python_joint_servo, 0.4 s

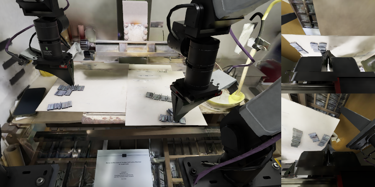R joints 18 73 36 -57 2 92, 145 -151 35, -5 -5 -100, -96 -27 6, 0. L joints -5 114 75 -54 -2 -91, 337 171 17, -5 3 -100, 100 -7 -5, 0. Camera -162 -10 347, 79 -10 -61, -9 -100 4
right.servo_j([0.313, 1.281, 0.634, -0.988, 0.032, 1.608])
right.gripper.move(0.000)
left.servo_j([-0.087, 1.985, 1.304, -0.946, -0.030, -1.582])
left.gripper.move(0.000)

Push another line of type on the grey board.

right.servo_j([0.312, 1.318, 0.590, -0.937, 0.034, 1.590])
left.servo_j([-0.092, 1.983, 1.297, -0.993, -0.029, -1.596])
